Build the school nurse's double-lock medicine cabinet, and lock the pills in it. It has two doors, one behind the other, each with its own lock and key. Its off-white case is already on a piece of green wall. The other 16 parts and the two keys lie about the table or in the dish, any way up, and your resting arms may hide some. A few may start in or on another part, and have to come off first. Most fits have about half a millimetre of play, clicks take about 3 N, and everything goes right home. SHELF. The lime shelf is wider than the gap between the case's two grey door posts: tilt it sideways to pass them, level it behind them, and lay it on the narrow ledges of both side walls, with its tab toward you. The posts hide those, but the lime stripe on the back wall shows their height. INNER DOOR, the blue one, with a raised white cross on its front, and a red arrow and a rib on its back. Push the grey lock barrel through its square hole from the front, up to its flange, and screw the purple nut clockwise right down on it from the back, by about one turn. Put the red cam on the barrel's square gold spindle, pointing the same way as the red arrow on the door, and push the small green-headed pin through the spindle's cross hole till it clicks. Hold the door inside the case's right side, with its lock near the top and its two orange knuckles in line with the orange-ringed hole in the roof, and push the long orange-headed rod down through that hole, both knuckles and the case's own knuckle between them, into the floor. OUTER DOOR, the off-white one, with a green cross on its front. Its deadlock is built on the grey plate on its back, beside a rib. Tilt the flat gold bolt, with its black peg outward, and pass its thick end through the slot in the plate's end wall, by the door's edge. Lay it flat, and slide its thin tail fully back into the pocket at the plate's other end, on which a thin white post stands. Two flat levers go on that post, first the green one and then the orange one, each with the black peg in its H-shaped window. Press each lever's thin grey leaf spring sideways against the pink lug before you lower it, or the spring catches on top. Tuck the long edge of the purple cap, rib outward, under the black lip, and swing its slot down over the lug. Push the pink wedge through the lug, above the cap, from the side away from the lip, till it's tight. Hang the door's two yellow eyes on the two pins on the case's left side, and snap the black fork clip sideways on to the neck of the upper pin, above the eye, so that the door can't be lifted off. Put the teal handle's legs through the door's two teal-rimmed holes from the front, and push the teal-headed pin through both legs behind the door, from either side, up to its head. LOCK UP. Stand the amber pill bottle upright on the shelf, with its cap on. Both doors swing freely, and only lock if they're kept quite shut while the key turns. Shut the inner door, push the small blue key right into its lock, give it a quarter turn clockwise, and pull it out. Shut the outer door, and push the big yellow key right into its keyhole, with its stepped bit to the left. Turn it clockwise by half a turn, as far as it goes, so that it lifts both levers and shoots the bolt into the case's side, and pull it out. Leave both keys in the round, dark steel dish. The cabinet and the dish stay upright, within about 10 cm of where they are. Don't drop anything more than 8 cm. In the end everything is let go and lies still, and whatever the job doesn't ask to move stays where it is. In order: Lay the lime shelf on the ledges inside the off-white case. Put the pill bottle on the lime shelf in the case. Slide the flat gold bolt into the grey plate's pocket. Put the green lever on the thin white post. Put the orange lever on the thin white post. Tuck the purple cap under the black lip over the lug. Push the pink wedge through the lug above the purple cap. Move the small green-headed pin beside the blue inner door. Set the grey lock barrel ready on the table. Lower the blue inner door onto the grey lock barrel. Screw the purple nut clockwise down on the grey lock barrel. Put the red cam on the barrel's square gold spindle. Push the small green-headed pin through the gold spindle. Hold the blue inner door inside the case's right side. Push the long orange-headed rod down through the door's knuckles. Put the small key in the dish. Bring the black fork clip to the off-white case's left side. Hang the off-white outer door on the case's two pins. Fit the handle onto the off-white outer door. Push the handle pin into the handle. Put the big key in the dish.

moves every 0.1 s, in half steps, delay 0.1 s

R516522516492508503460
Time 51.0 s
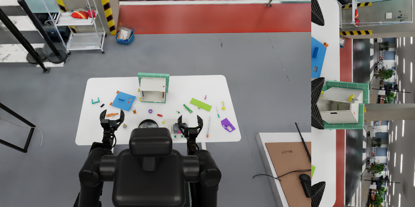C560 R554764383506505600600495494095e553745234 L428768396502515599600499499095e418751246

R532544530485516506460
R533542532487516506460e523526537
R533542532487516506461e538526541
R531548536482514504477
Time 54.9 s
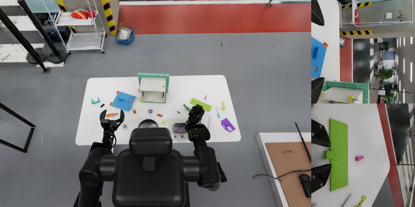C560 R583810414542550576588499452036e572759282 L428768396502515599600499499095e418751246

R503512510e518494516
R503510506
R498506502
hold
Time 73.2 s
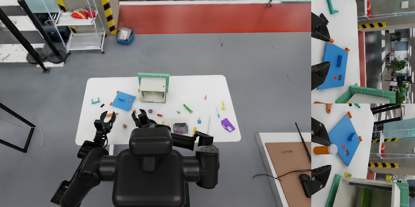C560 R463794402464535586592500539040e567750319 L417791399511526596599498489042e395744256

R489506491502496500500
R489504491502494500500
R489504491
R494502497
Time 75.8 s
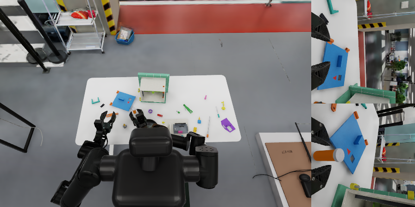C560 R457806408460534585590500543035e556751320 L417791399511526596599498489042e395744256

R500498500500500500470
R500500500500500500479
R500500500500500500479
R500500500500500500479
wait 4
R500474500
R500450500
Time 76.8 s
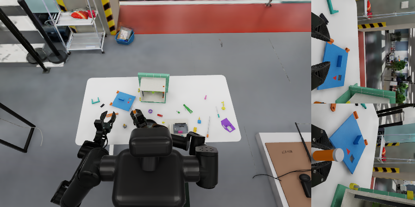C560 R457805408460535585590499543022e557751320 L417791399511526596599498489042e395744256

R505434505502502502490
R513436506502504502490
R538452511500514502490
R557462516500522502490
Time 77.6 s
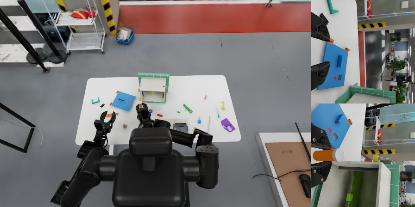C560 R472788413478534591597499524022e566749322 L417791399511526596599498489042e395744256

R557474514500520502490
R559476516500522502490e510506486
R555478515500520500490e504506487
R531484508500512500490
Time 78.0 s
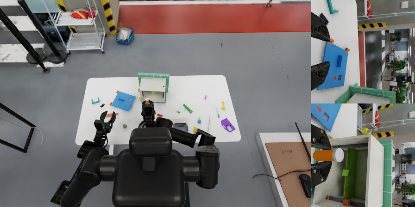C560 R484783416493534594600500508022e568749321 L417791399511526596599498489042e395744256

R525488507500510500490
R529490506500510500490
R527488506500510502490
R523492505500508500490
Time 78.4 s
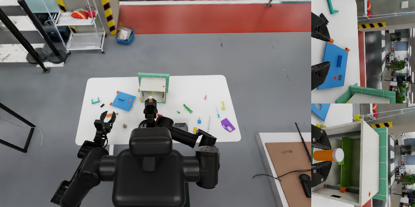C560 R490780418500534594600500500022e568749320 L417791399511526596599498489042e395744256

R517494504500506500490
R515494504498506500490
R515494504498506500490
R513492504500504500490
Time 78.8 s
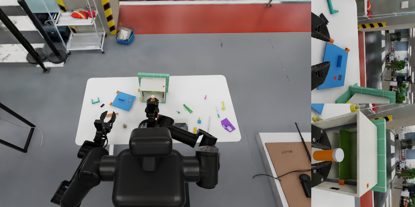C560 R494779419504535594600500495022e569749320 L417791399511526596599498489042e395744256

R513494504500504500490
R512496502500504500490e496508488
R506496501e494508489
hold
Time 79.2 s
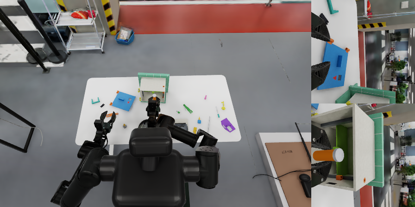C560 R497778420507534594600499493022e569749319 L417791399511526596599498489042e395744256

hold
R496500499
R496500499
hold
hold
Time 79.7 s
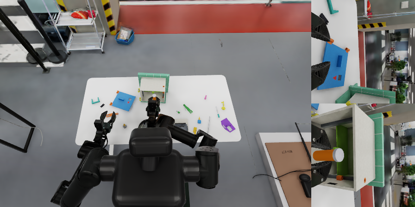C560 R496777420507535594600500493022e568750319 L417791399511526596599498489042e395744256

hold
R502502530
R504502560502502502490
R511500547
R508502545
R506504560
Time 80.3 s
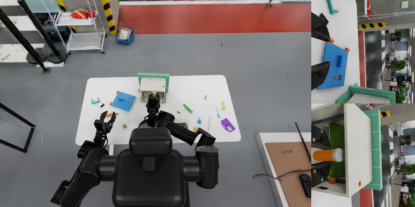C560 R496778428507534594600500492022e566749322 L417791399511526596599498489042e395744256

R511500549
R511502539
R506504540
R508500541502504500490
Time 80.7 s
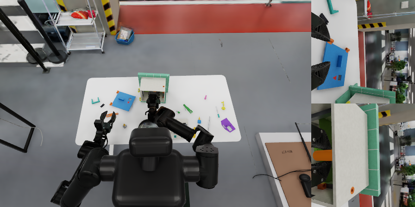C560 R497779437507534594600500493022e563747325 L417791399511526596599498489042e395744256

R507500533
R504500518
R506502515
R504504518
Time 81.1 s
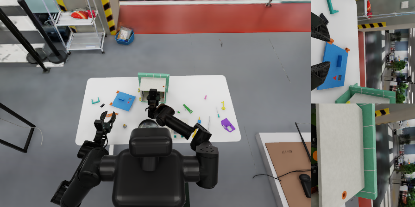C560 R497779442508533594600500491022e560745328 L417791399511526596599498489042e395744256

R507504519e498488516
R506504517e498486516
R506504511
R505510505
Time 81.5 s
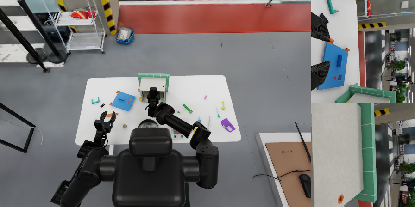C560 R498779445508533594600501491022e559744330 L417791399511526596599498489042e395744256

R502512502
R502510500
R502508500
hold
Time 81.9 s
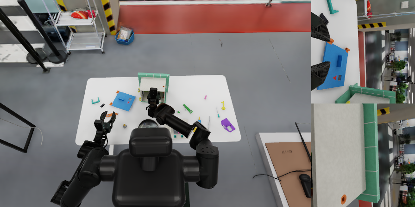C560 R498781445508533594600500491022e559744330 L417791399511526596599498489042e395744256

hold
hold
R500502500
hold
R500500500500500500514
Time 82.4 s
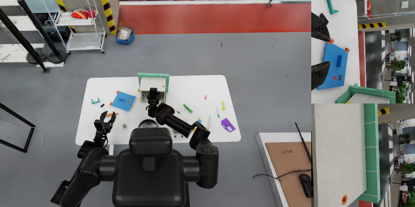C560 R498781446508533594600500491022e558744330 L417791399511526596599498489042e395744256

R500500500500500500512
R500500500500500500510
hold
hold
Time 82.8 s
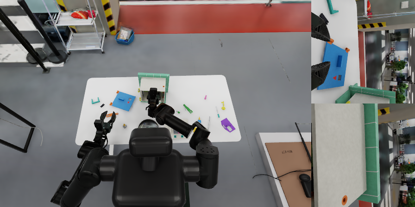C560 R498781445508533594600500491032e558744330 L417791399511526596599498489042e395744256

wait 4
R499496482
R500494468
R495496464
R495496478
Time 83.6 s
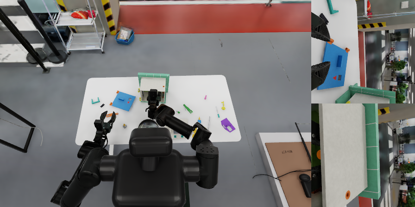C560 R498781442509533594600501491032e560745329 L417791399511526596599498489042e395744256

R496496484
R499496482
R499498480e512496502
R498498484e513494504
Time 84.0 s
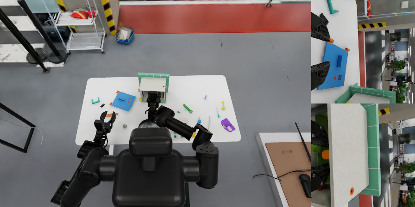C560 R498780438509533594600501491032e562746327 L417791399511526596599498489042e395744256

R496494486
R496494486
R498496486
R499498490
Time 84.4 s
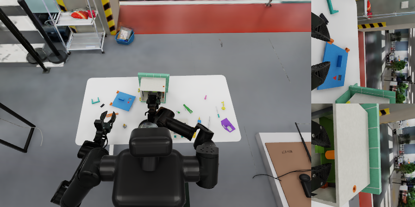C560 R497779435509533594600501491032e564745327 L417791399511526596599498489042e395744256

R499500494
hold
hold
hold
R496474460500500500489
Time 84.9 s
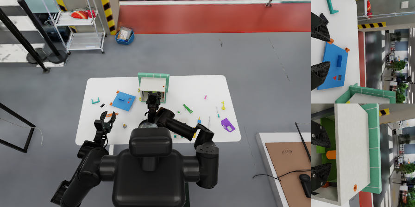C560 R497779434508533594600501491032e565745327 L417791399511526596599498489042e395744256

R495446422500500500489
R493450422499490496491
R503466437499482490500
R522490458498476482500e566488479
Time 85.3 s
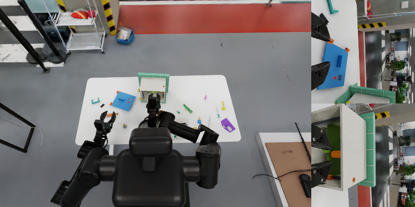C560 R498772422506533594600497494023e573744324 L417791399511526596599498489042e395744256

R526500472497470478500e572478480
R537508477497470478500
R535506479497470478500
R533508477497470476500
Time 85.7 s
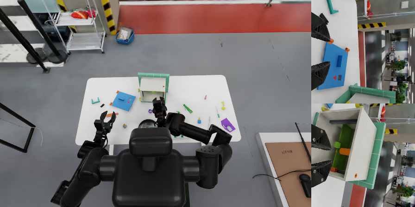C560 R504773415492536593597482516022e587739321 L417791399511526596599498489042e395744256

R531506479497470476500
R533508479497470476500
R533506479497470476500
R535508477497468476500
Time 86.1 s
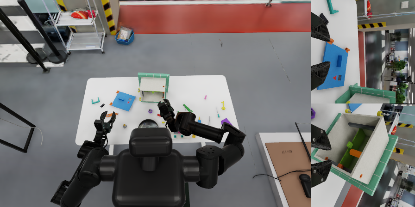C560 R511775410478542588587467537022e600728319 L417791399511526596599498489042e395744256

R535506479497468476500
R537510479496470474500
R533508479499470476500
R533508479497470476500
